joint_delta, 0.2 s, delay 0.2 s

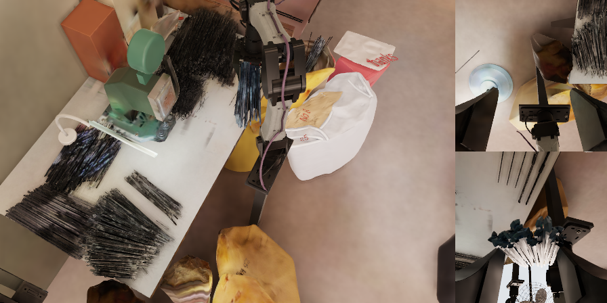R joints -52 93 79 -80 -2 19, 162 -485 156, -1 6 -100, -94 -33 -2, 61. L joints 12 85 110 -87 6 11, 272 356 321, 47 0 -88, 0 -100 0, 87. Camera -101 194 1121, 19 -39 -90, -89 -45 0

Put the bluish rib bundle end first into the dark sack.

R423523577467531418459 L500500500500500500501
